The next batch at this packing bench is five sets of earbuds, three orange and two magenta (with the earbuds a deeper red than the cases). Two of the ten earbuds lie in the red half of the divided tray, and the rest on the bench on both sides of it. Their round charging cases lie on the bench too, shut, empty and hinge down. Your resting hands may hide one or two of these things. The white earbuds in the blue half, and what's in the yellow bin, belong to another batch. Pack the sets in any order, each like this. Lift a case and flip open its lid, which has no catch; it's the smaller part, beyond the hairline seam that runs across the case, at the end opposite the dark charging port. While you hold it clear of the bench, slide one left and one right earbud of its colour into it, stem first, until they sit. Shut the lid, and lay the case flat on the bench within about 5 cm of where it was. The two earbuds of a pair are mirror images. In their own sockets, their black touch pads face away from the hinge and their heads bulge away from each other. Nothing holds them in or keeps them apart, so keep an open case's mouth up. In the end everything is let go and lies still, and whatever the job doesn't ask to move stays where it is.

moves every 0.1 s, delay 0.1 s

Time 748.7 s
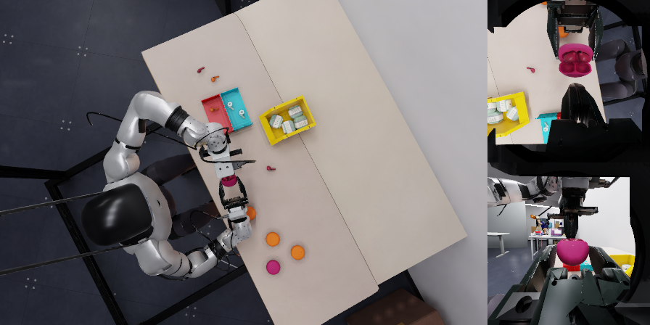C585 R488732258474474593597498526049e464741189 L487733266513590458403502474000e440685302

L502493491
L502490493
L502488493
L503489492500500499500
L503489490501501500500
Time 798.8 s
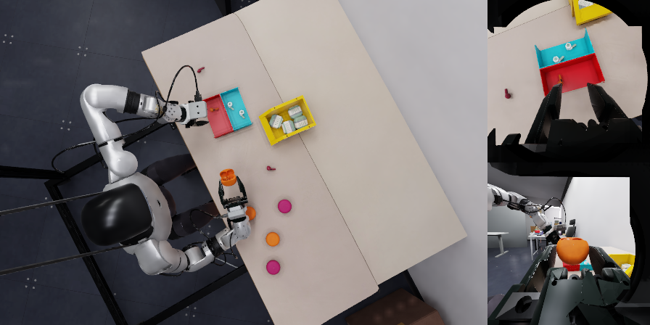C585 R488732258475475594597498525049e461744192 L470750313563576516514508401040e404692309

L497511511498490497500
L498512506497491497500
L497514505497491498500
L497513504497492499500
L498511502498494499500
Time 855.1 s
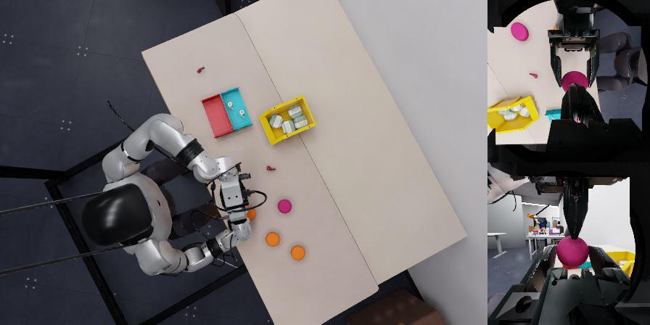C585 R489733257477476594597499524049e460744192 L491729253504598479402500478000e452678285

R496494503503498498490 L498504504
R496494503503498498490 L498502505
R496493503503498498490 L497500506
R496493504503498498490 L497500508
R496493504503498498490 L497501509
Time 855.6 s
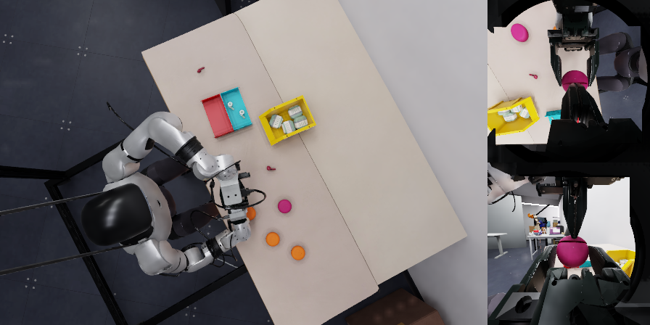C585 R489734257477476594597501524049e460744192 L491729254505597477402500479000e452678286

R497493503503498498490 L497502509
R497493503503499497490 L497504510
R497492503503499497490 L497505510
R497492503504498497490 L497506509
R496491503504498497490 L497507508
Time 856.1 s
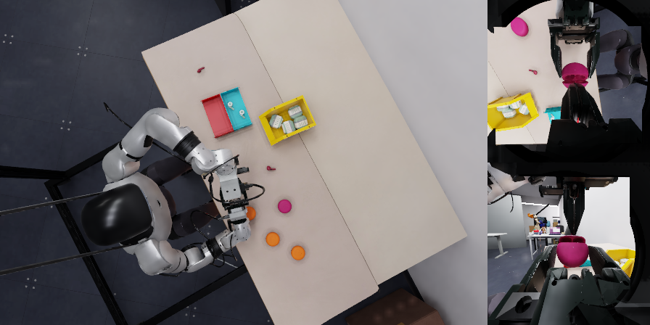C585 R489734257477477595597501524049e460744192 L490729258505597478402500478000e450678289

R496491503504498497490 L497509506
R496491504504499497490 L497509505
R496491504504498497490 L497509503
R496490504504498497490 L498509502
R496491504504498498490 L498503503
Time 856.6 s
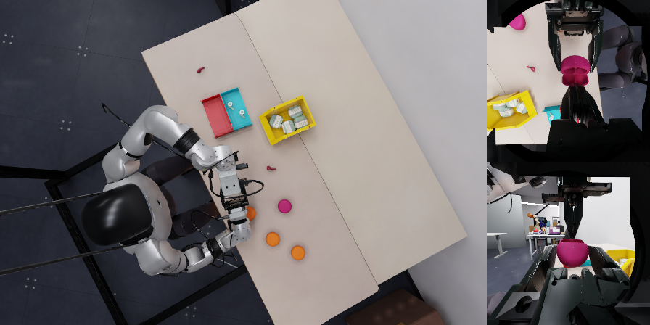C585 R489734257477477594597500524049e460744192 L489731260504598478403499478000e449679291

R496492503503498498490 L498498506
R496492503503498498490 L498496509
R496492503503498498490 L498494510
R496493503503498498490 L498496506
R496493503503498498490 L499498502
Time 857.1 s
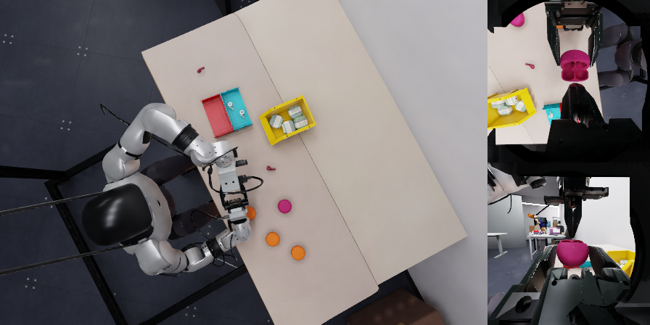C585 R489733257477476594597500524049e460744192 L488730263504598478403499478000e448679292

R497495503
R497495503
R497496503
R497496502
R497496502
R497496502
R497497502
R497497502
R497497502
R497497503
R497497502
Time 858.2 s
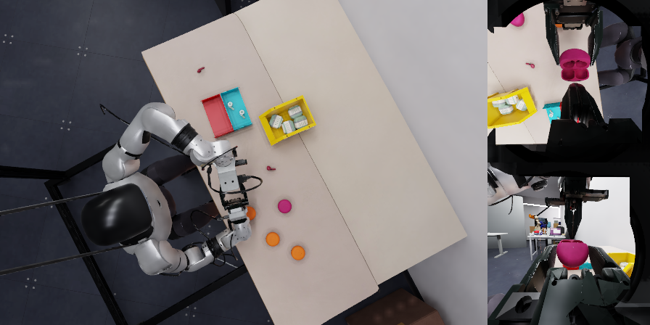C585 R489732257476475594597498525049e460744192 L488730263504598479402499478000e448678292

R497497502
R498498502
R498498502
R498498502
R498498502
R498498502
R498498502
R498498502
R498499502
R498499502
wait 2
L500498502500497499500
L500495503499495498500
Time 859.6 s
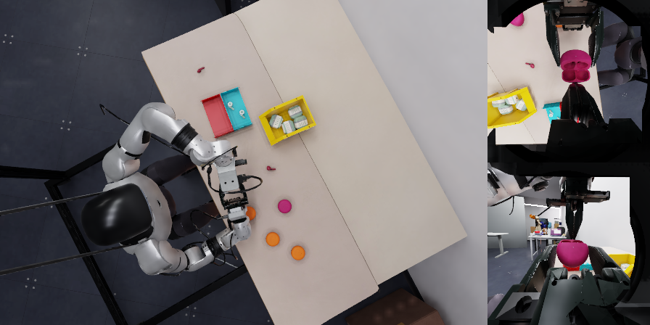C585 R488732257475474593597498525049e460744192 L488730263504598479402499478000e447679293

L497498513498489496500
L494503520496484495500
L490511527495482494540
L489516529496482494540
L491512520497488496528
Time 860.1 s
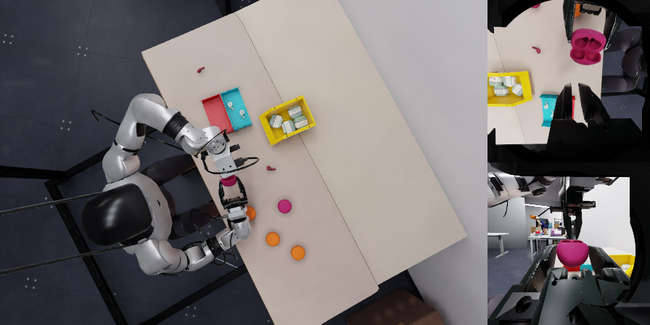C585 R488732258475474593597497526049e460744192 L487731274517596478410506457021e440680299

L491511520497489496509
L490511525496487495500
L490509522497488495500
L490508521497489495500
L489509525496487494500
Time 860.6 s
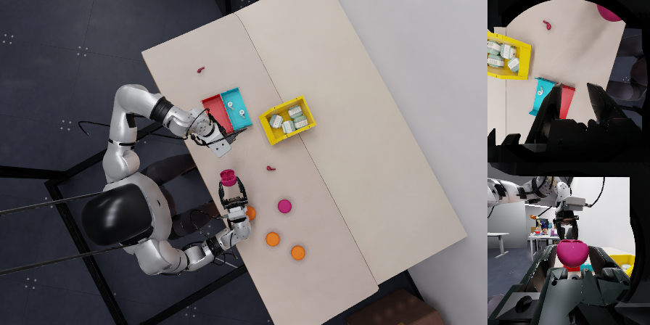C585 R488732258475474593597497526049e460744192 L482736286529594480422511439040e429684307

L490508522497488495500
L490508521497489496500
L488510526496487495500
L489509524496488496500
L490509523497488495500
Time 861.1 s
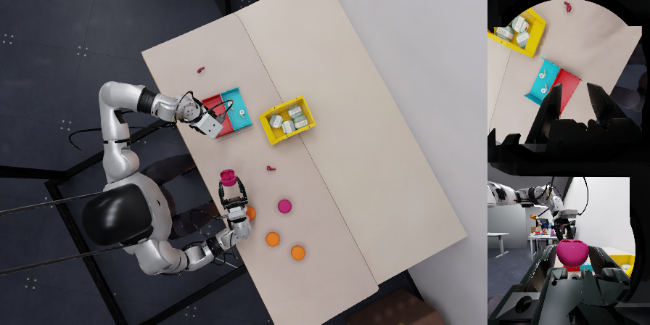C585 R488732258475474593597497526049e460744192 L477739299541590483439514422040e417687309

L490510526497487495500
L490509524497488496500
L491509524496488495500
L489510529496485494500
L490509525496487495500
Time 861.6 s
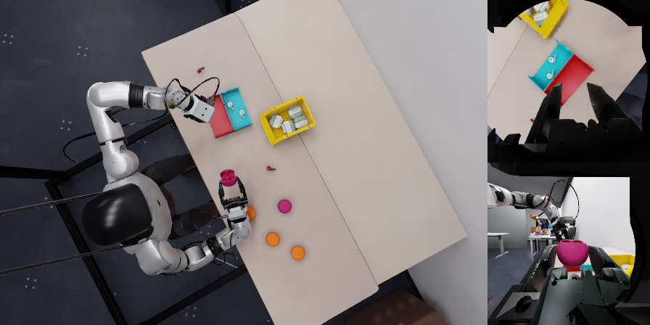C585 R488732258475474593597497526049e460744192 L473742311551586490456515412040e408689309

L491508525496487495500
L489509529496485495500
L489509526496487496500
L490509526496486495500
L488510530496484494500
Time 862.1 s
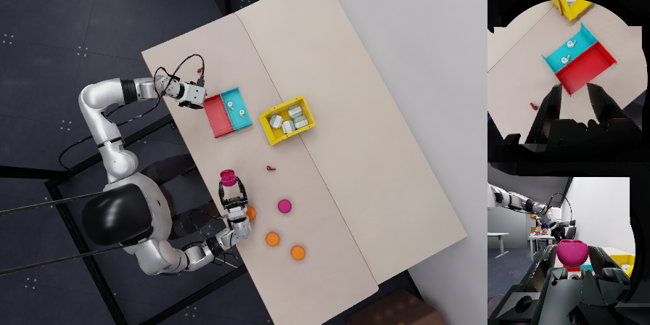C585 R488732258475474593597497526049e460744192 L468746324558581498476514404040e403690308

L489508527497486495500
L489508529497486494500
L487509532496484494500
L489509528496486495500
L489508528496485494500
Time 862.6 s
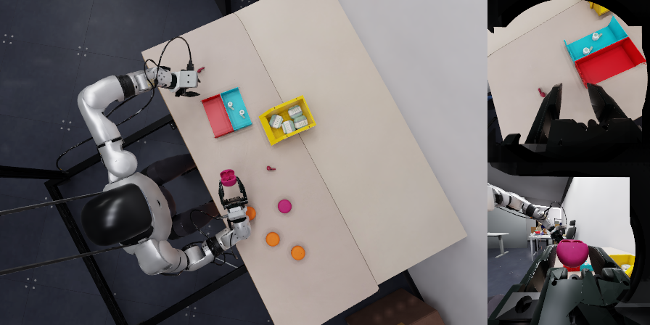C585 R488732258475474593597497526049e460744192 L463749337564576508499511401040e403691308

L487509532496483493500
L489508525497487495500
L490507525497487495500
L489508525497487495500
L490508521497489497500
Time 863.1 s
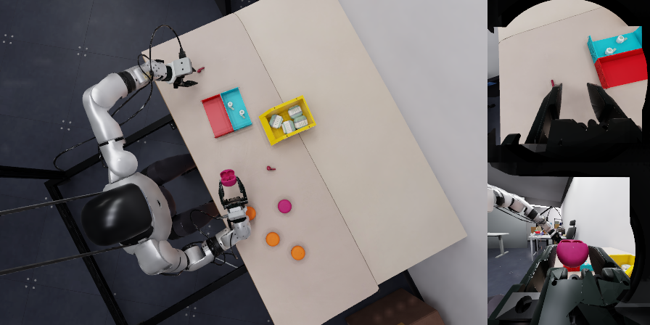C585 R488732258475474593597497526049e460744192 L459752348568571517518507402040e405694309

L492508518498489496500
L493511515498489497500
L493511512498490497500
L494509511499491498500
L494510509499492498500
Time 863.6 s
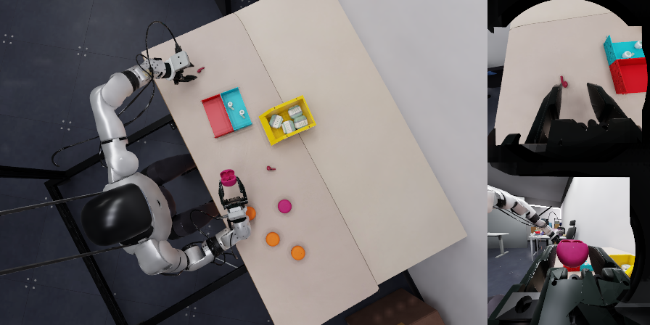C585 R488732258475474593597497526049e460744192 L457756354569568524531502405040e408697311

L495511508499492498500
L494507507499494499500
L495506505499495499500
L494508504499495500500
L495511503499494500500
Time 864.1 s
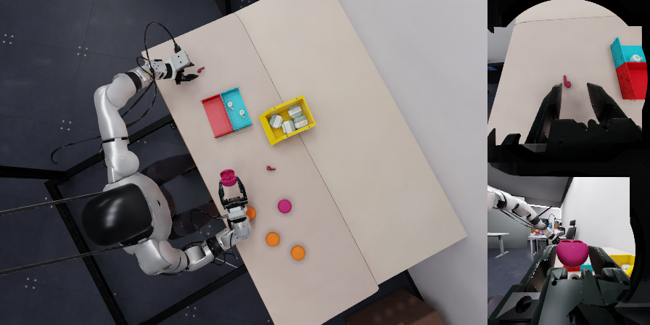C585 R488732258475474593597497526049e460744192 L458759355569567528537500407040e410699311

L495509504500494500500
L495507504500495500500
L494506503499497500500e495506500
L495504502e494505500
L499499503
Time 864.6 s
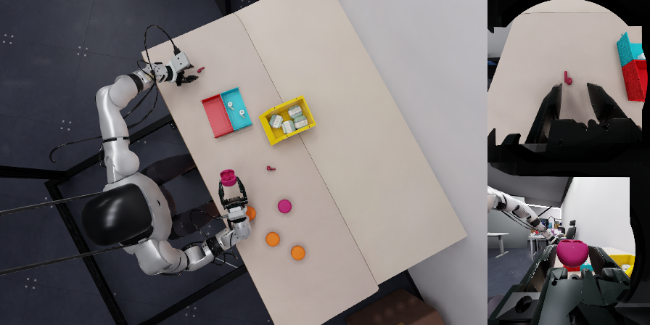C585 R488732258475474593597497526049e460744192 L456762356568567530542499409040e410701312

L501496503
L496500503
L495501502
L494501503
L494502502
L494502502
L494501502
L494501502
L494501503
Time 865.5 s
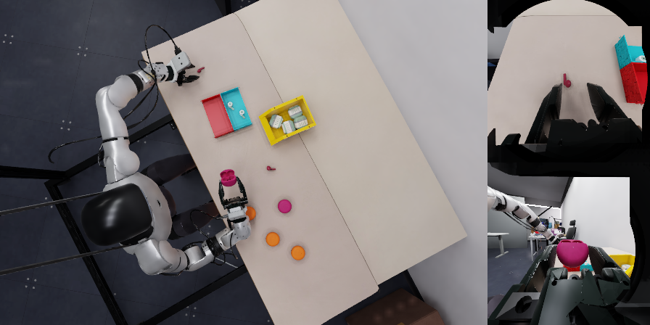C585 R488732258475474593597497526049e460744192 L458761356569566530541498409040e409701312

L494501503
L494501503
L494501503
L494501503
L494501503
L494501503
L494501503
L495501503
L495501503
L496501503
L496501502
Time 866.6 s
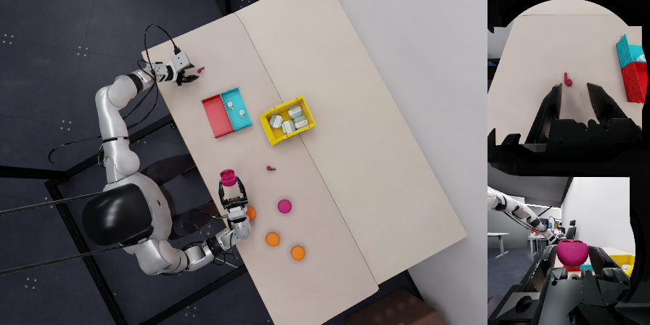C585 R488732258475474593597497526049e460744192 L457762356569566530542498409040e409701311

L496501502
L497501501
L496501501
L497503502500499501495
L498504503500498501495
L498506505500498501492
L499507505500498501495
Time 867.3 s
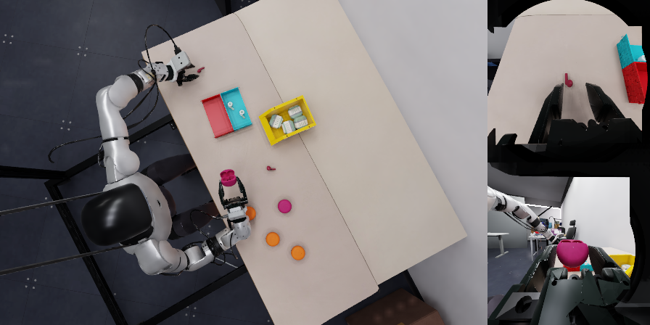C585 R488732258475474593597497526049e460744192 L458762356569566531542499409034e410702312

L498506506
L498506506
L498507506
L498505505e497510500
L498505505500497500500e496510499
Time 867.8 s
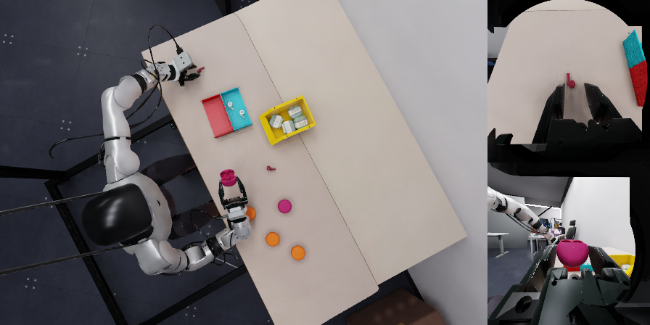C585 R488732258475474593597497526049e460744192 L458765358568567531542499409031e412705312

L501504505
L505500505
L500504504
L498506503
L498506502
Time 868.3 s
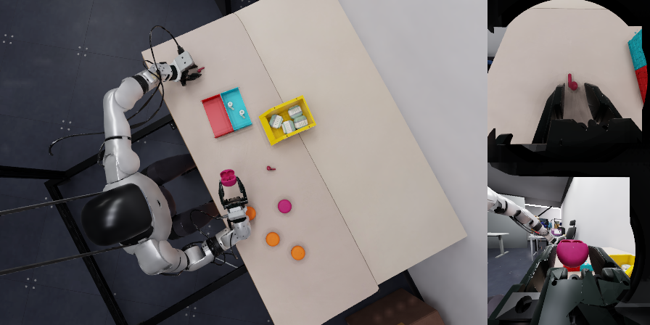C585 R488732258475474593597497526049e460744192 L459767359568566532544499410031e412708312

L497504502
L497504502e495507499
L497504502e495508499
L498502502
L500500500
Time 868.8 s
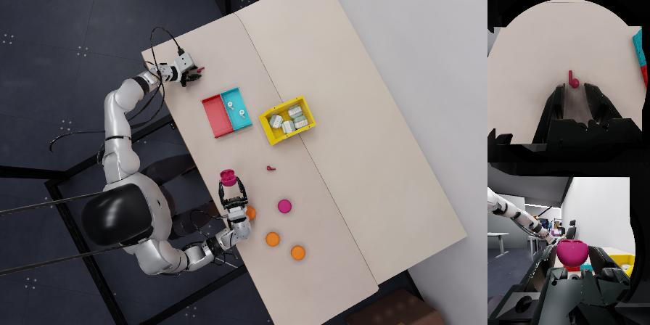C585 R488732258475474593597497526049e460744192 L459769359568566532544499410031e411711311

L500500500
hold
L498500501
L498500501
L498500501
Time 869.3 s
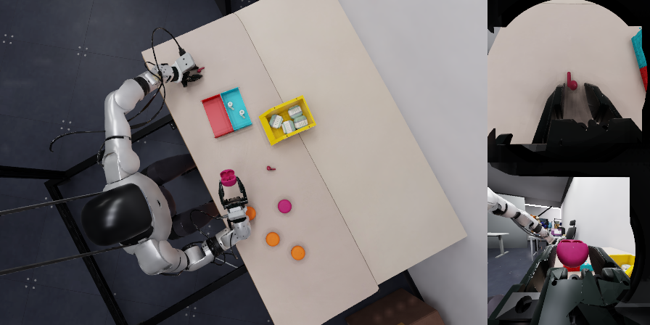C585 R488732258475474593597497526049e460744192 L460769359568566532544499410031e411711311

L498500501500500500495
L498500501500500500495
L498500501500500500490
L498500501500500500490
L498500501500500500490
L498500501500500500491
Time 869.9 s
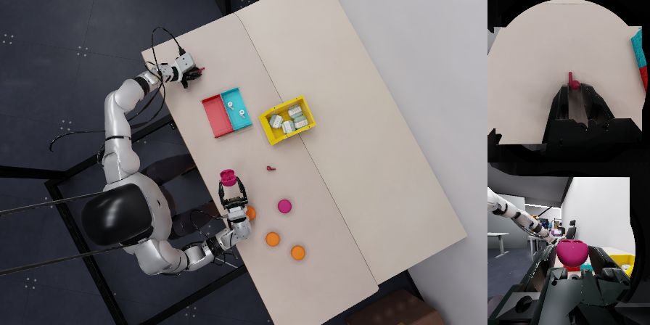C585 R488732258475474593597497526049e460744192 L460769359568566532544499410018e411711311

L498500501500499500492
L498500501500499501493
L498500501500499500495
L498501501500500500505
L498500501
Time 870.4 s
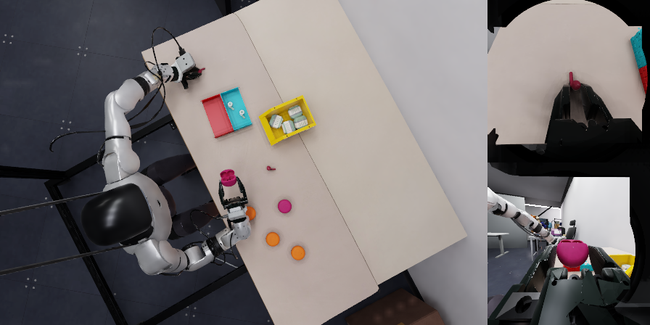C585 R488732258475474593597497526049e460744192 L460769359568566532543498410016e411711311

L497500501
L497501501
L497501501
L496500502
L497501501
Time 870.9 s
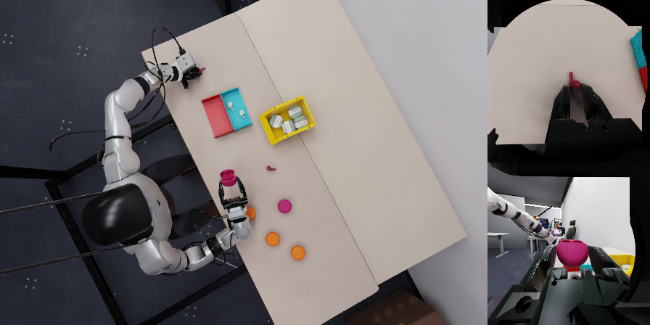C585 R488732258475474593597497526049e460744192 L460769359568566532543498410016e411711311

L497501501
L496501501
L496501501
L497501501
L497500501
L497500501
L497500501
L497501501
L497500501
L497500501
L497500501
L497500501
L497500501
L497496501
L497492501
L494482500504504501500
L492474498508509501500
L493471493512514501500
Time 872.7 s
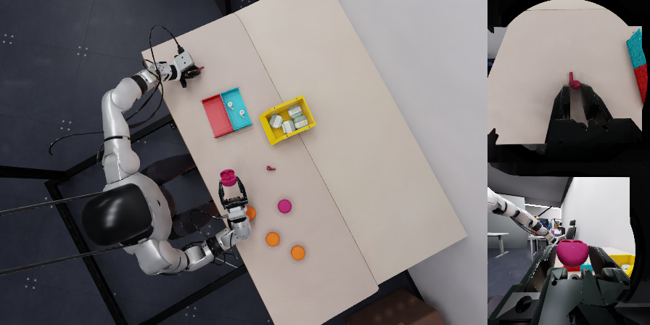C585 R488732258475474593597497526049e460744192 L459764359569565532541501409016e409708311

L493475488513516502500
L499481480514518502500
L504485475515518502500
R500500500500501500490 L509489469515518502500
L510491467515518502500
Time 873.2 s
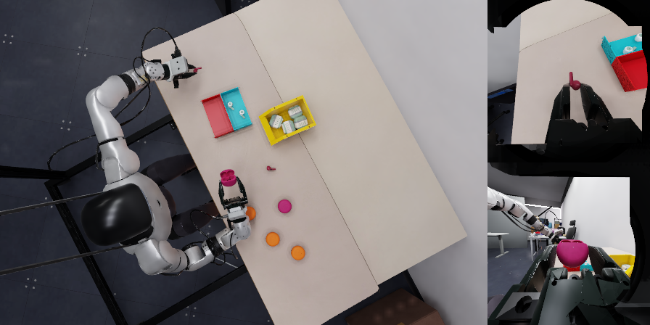C585 R488732258475474593597497526049e460744192 L459753352575560527517523404016e403699310

R500500500500502500490 L511492466515518502500
L511492466515518502500
R500500499500503500490 L511492466515518502500
R500500499500503500490 L512491466515519502500
R499499499500503500490 L513489466515519502500
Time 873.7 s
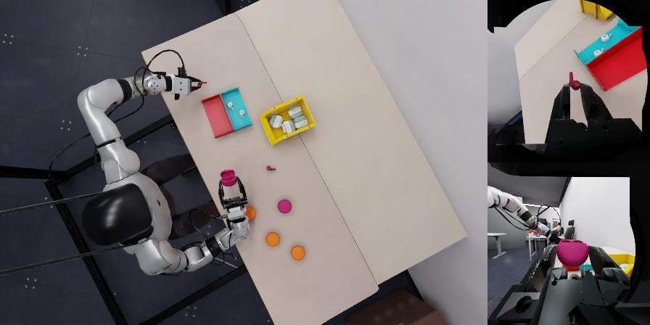C585 R488732258477474594597498523049e459744192 L464749338580557520490545411016e401693308

R500499500500503500490 L513489466515518502500
R500499500500503500490 L513490467515518502500
R500500500500503500490 L513490467515518501500
R500500500500503500490 L513489467515518501500
R500500499500503500490 L512489466516518501500
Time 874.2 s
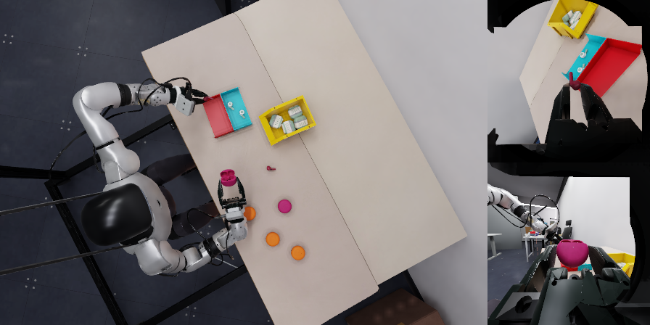C585 R488732258481474595598498519049e458745191 L470744324583555509466563430016e400690307

R500500499500503500490 L512490466516518502500
R500500499500503500490 L512490466516518502500
R500499500500503499490 L513490467515518502500
R500499500500503499490 L512490467516518502500
R500499499500503500490 L513490466516518501500
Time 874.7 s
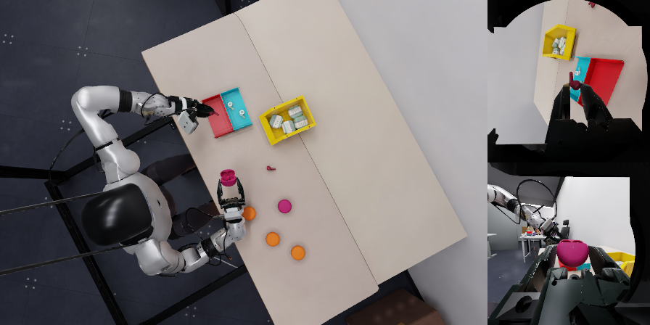C585 R488732258484474595599498516049e456745191 L476739310583556500450575458016e400689306

R500500499500503500490 L512490465515519501500
R500500499500503500490 L512490466515518502500
R501500499500503500490 L512490467516518502500
R500499499500503500490 L512490467516518501500
R500499499500504500490 L512490468516518501500
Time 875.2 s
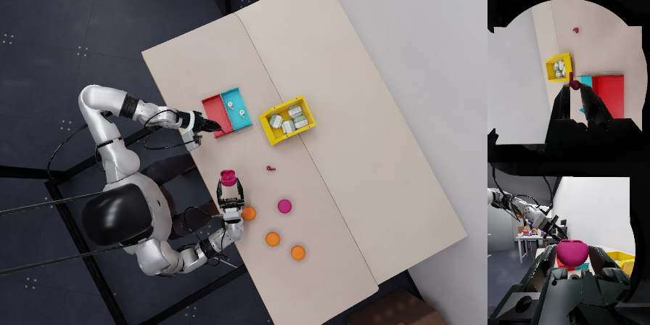C585 R488732258488474596599499512049e455746190 L482735295580559490440580492016e404692308

R500500500500503500490 L511489468516518501500
R500500500500503500490 L511489469516518501500
R500500500500503499490 L509489472516517501500
R499500499500503499490 L507490474516517501500
R500500499500503500490 L503489477516517501500
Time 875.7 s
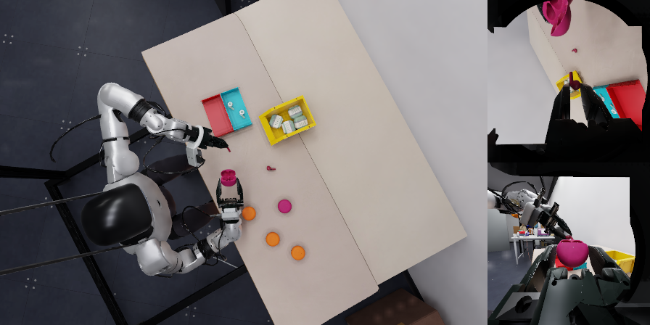C585 R488732258492474596600499508049e453746190 L487730281575563482442577527016e413697311

R500500499500503500490 L500489479516518502500
L498490481516518502500
R499500500500503500490 L498490481516518502500
L498491482515517502500
L499491483514516502500
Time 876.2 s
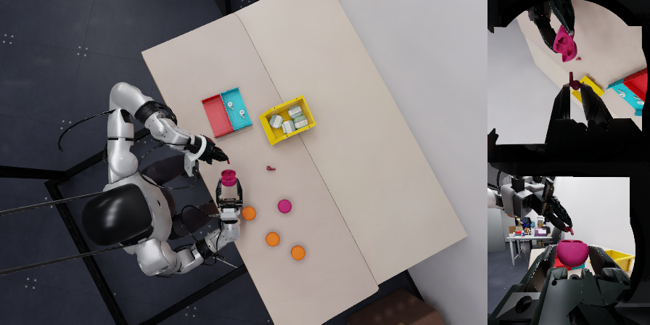C585 R488732258496474597600499504049e452746190 L487724271569569478453565560016e421697312

L499496490509510502500
R499500500500501500490 L499499491508510502500
L499501490509511502500
L499500491507509501500
L499503493506507501500
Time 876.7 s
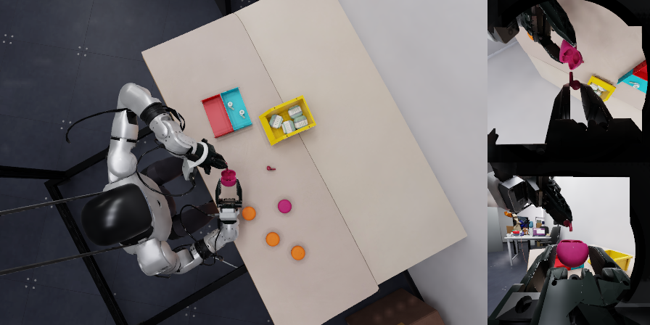C585 R488731258497474597600499502049e451746190 L487722266563574477465554577016e427695310

R499500500500501500490 L499504493506507501500
L500503493506507501500
L500504494505506501500
L500505494505507501500
L500504495504505500500
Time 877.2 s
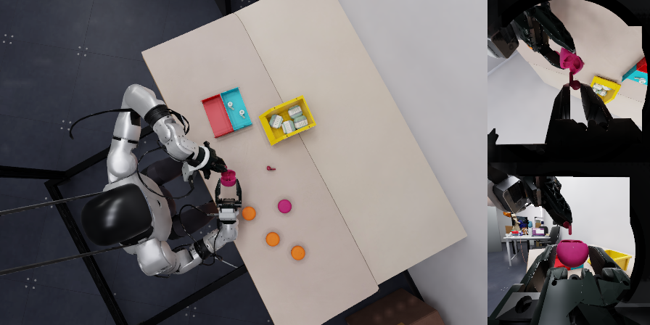C585 R488731258498474597600499501049e451746189 L487723264560577478472546584016e430695310

L500503496504504500500
L499503496503504500500
L499503495503504501500
L500502496502503501500
L500501497
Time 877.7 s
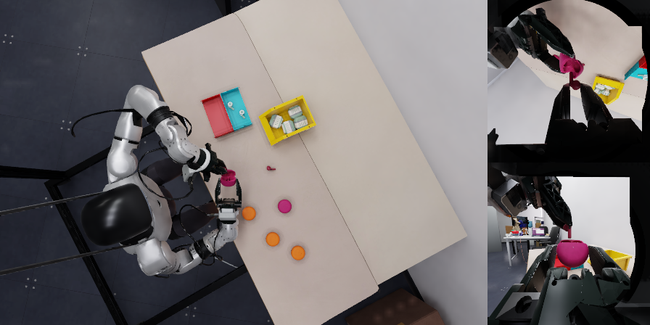C585 R488731258498474597600499501049e451746189 L487724263558578479476541588016e432695309

hold
hold
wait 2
L500501497
L500502496
L500504495
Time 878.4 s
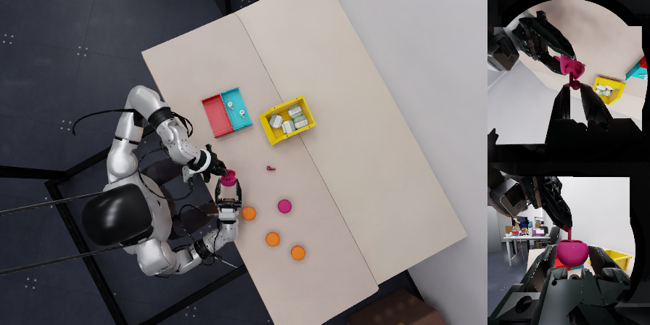C585 R488731258498474597600499501049e451746189 L487725262558579479477541588016e433695309

L499506495
L499506495
L499506496
L499504495
L499503495
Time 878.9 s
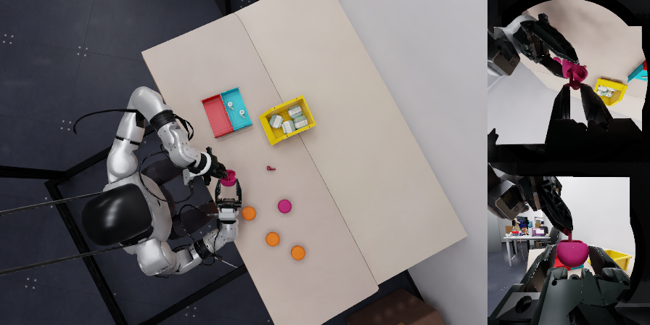C585 R488731258498474597600499501049e451746189 L487726260558578479477541588016e435696308

L499502495
L500501496
L500500497
L500500498
hold
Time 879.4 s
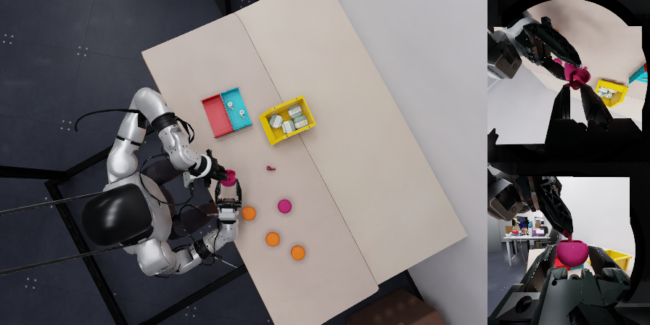C585 R488731258498474597600498501049e451746189 L487727259558579479477541588016e436696308

hold
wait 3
L499501498
L499501498
L500502498
L500502498
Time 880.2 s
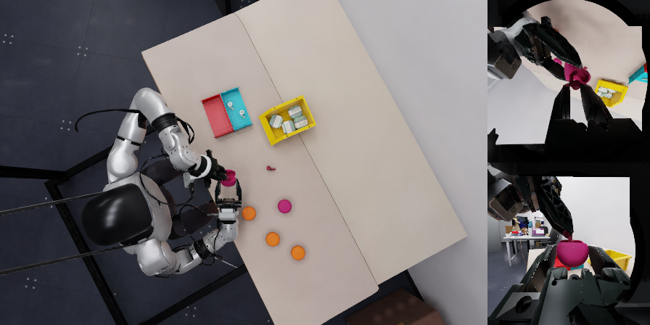C585 R488731258498474597600498501049e451746189 L487727258558579479477541588016e436696308

L500503498
L500504498
L499505498497501500500
L499506498495501500500
L499505498494500500500
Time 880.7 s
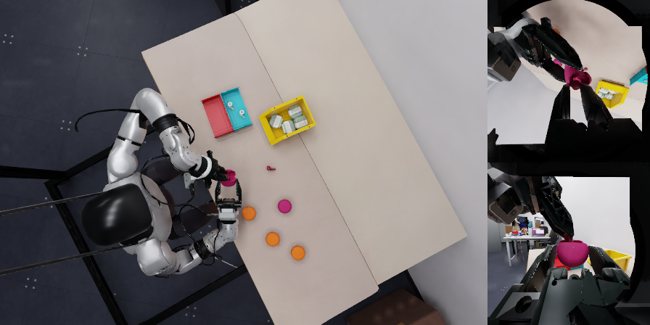C585 R488731258498474597600499501049e451746189 L487728258558578478477542588016e437697308

L499505497495500500500
L498504498496501501500
L498503498497501501500
L498502498
L498502498
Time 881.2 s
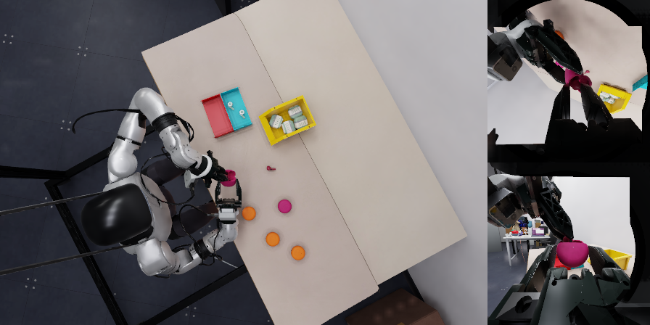C585 R488732258499475597600499501049e451746189 L487730257558577474477547585016e435699308

L498502499
L498502499
L498501499
L498501499
L498501499
L499501499
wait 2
L498501499
L498501499
hold
L499501500500500500514
hold
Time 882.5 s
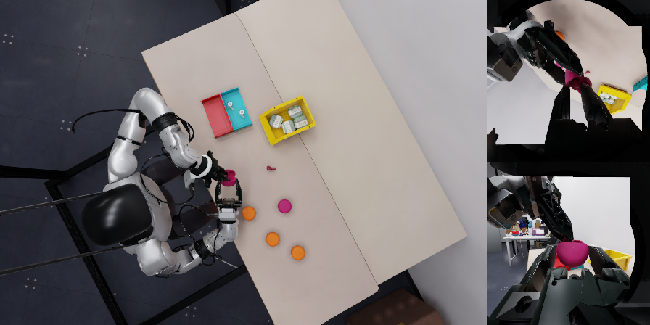C585 R488731258498474597600498502049e451746189 L487730257558577473477548585018e435699308

hold
L500502502501499501493
L500502502501499501492
L500501501500499501495
hold
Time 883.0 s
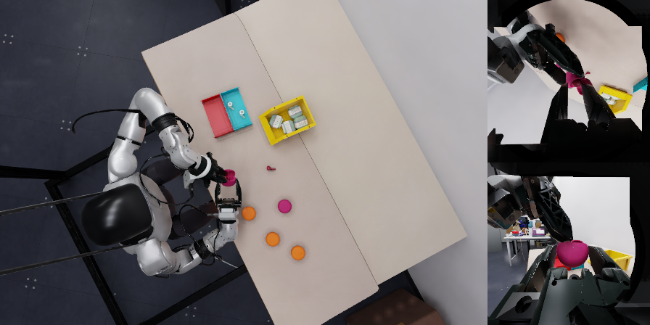C585 R488731258498474597600499502049e451746189 L486730257558577472478547585021e435699309

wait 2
L500498502
L500496504
L500492509497497501500
L501489513494494502500
R501500499 L502489513490490504500
L501492513486487505500
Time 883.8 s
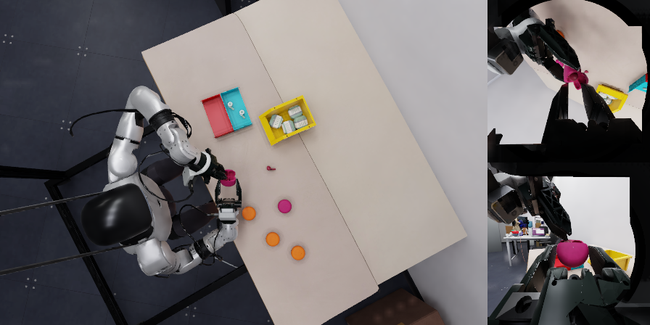C585 R488731258498474597600499501049e451746189 L486728259558577471473551582020e432698309

R501499497 L502496513484485506520
R501498495 L503497512483484505520
R502497493 L504499511483484504512
R502497491 L505501512483484504500
R503497490 L505502510483484503500
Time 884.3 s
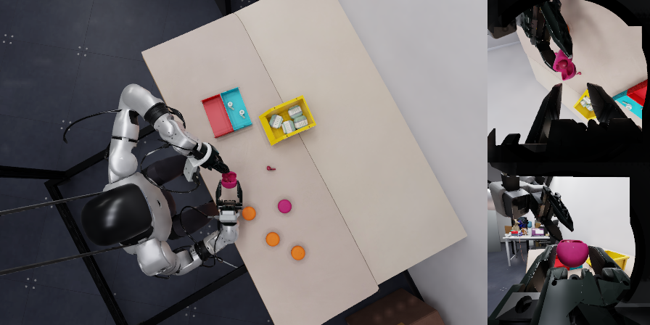C585 R489730256499474597600498501049e451746188 L487728265557575467451564560040e426699311

R503496489500501500490 L505502509483484503500
R503495489 L506502510483484502500
R503495488 L506503509483484502500
R503495488 L509504507483484502500
R503496488 L511505505483483502500
